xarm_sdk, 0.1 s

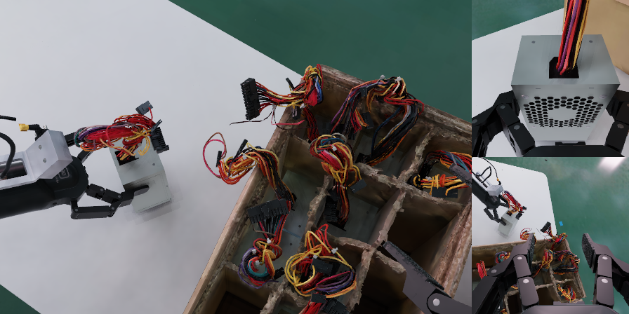R 401 -55 647, 30 79 -54, 92 -9 39, 55. L 422 296 119, 78 -46 -42, -50 -87 1, 84. Camera 255 -17 999, 28 21 -94, 59 -80 0
right.set_servo_cartesian([401.3, -55.2, 647.0, 144.0, -48.4, 113.0])
right.set_gripper_position(494)
left.set_servo_cartesian([422.1, 296.2, 119.1, 178.8, -64.9, -28.9])
left.set_gripper_position(747)

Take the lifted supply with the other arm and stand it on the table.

right.set_servo_cartesian([399.2, -58.0, 636.9, 145.7, -47.9, 111.9])
right.set_gripper_position(498)
left.set_servo_cartesian([423.9, 291.8, 110.9, 178.6, -65.9, -28.6])
left.set_gripper_position(379)
